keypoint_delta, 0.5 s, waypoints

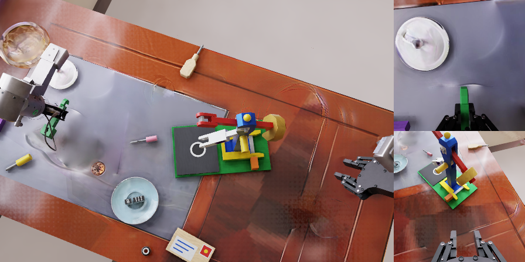R 307 879 200, -58 69 42, 60 2 80, 27. L -354 1054 394, 11 97 23, 91 -1 -41, 12. Camera 1093, 0 95 31, 100 0 0

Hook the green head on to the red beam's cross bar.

R307474526466451518501501506 L588396470591445530618455528
